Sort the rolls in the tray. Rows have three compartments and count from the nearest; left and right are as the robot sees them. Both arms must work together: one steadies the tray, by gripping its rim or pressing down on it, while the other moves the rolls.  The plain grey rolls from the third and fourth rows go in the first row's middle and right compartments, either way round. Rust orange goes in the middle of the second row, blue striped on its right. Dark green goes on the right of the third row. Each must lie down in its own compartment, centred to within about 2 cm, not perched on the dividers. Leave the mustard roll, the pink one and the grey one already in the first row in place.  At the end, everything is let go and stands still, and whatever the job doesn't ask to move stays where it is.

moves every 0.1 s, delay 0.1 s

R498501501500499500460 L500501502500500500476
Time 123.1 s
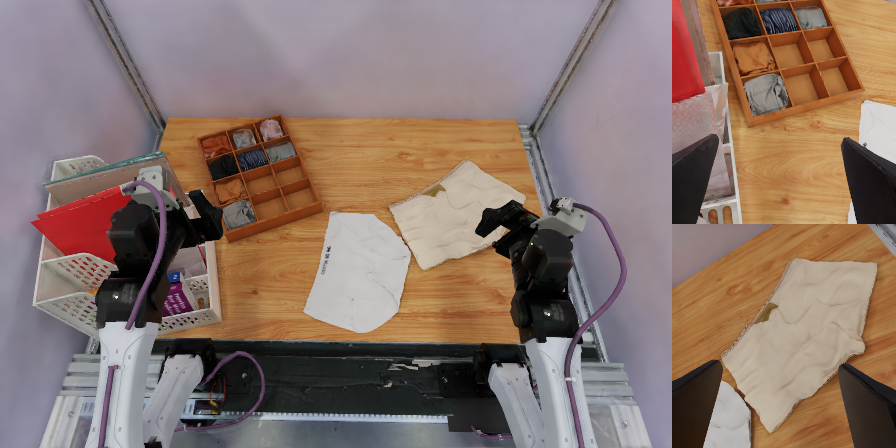C560 R581682356519525595587540472088 L427672359507535594598478500087

R495501503500498500460 L501502505499500500476
R484504509500494500460 L502507518497498500483
R473507515500489501460 L503511532496497501500
R464509521501486501460 L504513543495496501500
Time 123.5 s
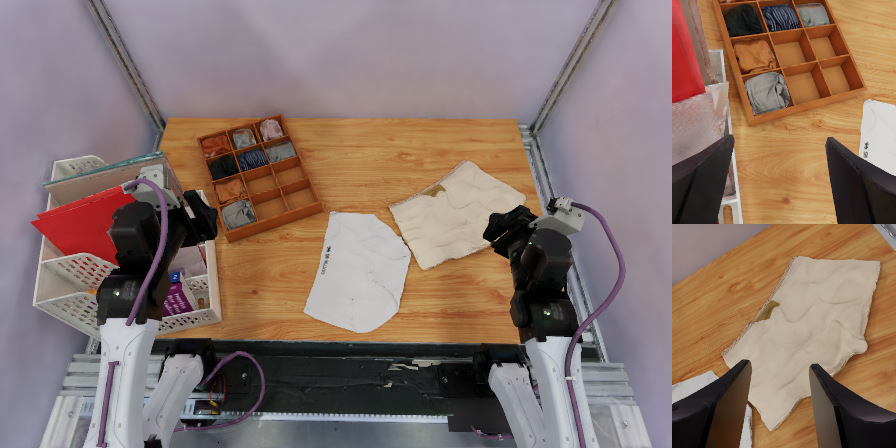C560 R579683356516526595588540474037 L427674360506537592598479502064

R463507524502485501471 L505509548497495501500
R462502526505485502493 L504503549499494500500
R472494520506489502500 L503490537504495500500
R469493520507488502500 L503481538506495500500
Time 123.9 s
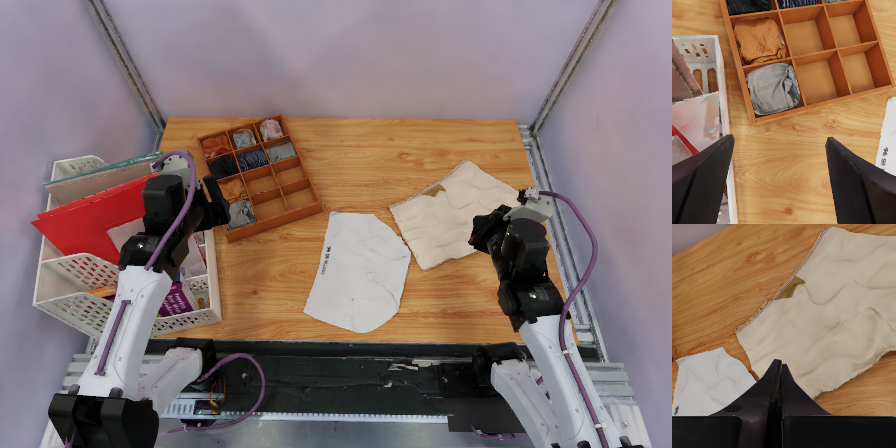C560 R569690362503531595591539485000 L429687373503552585598482508064

R466491521508486503500 L504475542508495500500
R459494525507483503500 L506479551506495500500
R467496520506486503500 L506484541505496499500
R465495519506485503500 L505486540504496499500
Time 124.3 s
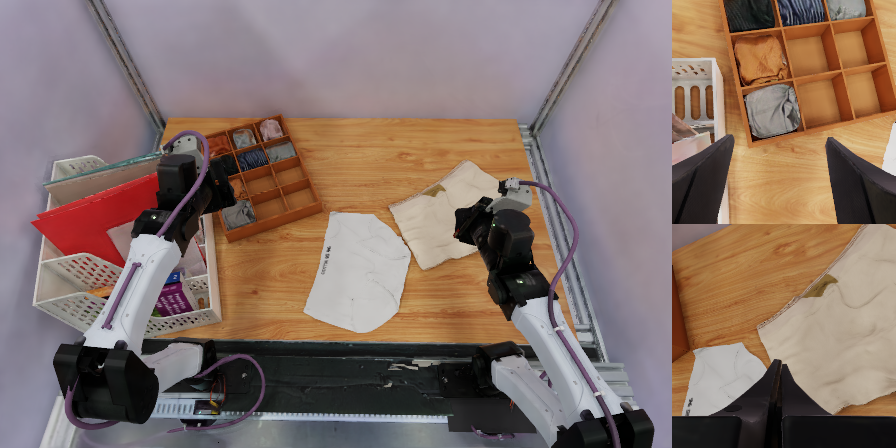C560 R560693368491531595591540495000 L429689384498555584598484513064

R463492519508484503500 L506484542504496499500
R456490523509482503500 L507483551503495500500
R464489519508485502500 L507485541503496500500
R464487520509485503500 L507488539502496500500
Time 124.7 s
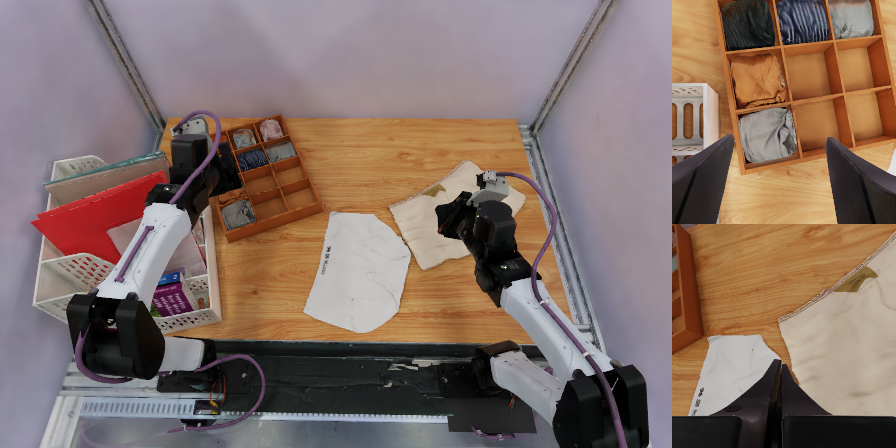C560 R551698374478533592591542506000 L430691395495558581597485517064

R462480522511484503500 L506488539502496500500
R455478527512481504500 L507489548501495500500
R463477522511484503500 L507491536501496500500
R462476522511484504500 L507496534499496500500
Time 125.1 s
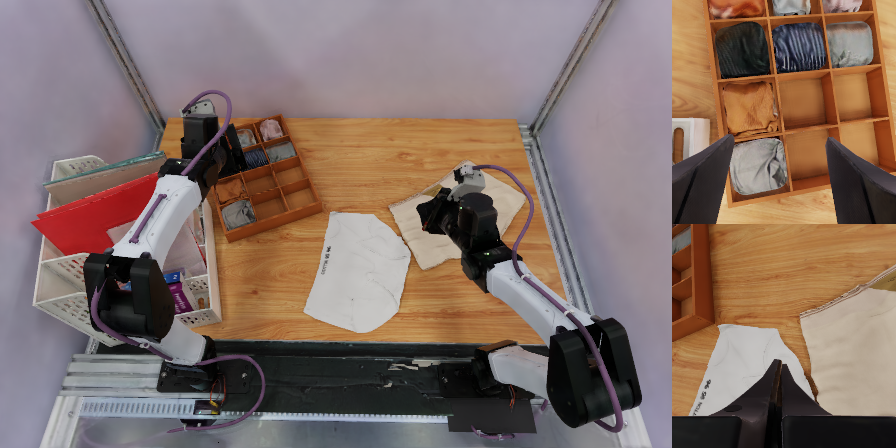C560 R542703379467535588589543517000 L431692408491560580597486521064

R460475523512483504500 L507495534498496500500
R453478527511481504500 L508494545498495501500
R462480521510484504500 L507495534498496501500
R462480519510484504500 L507501530496496501500
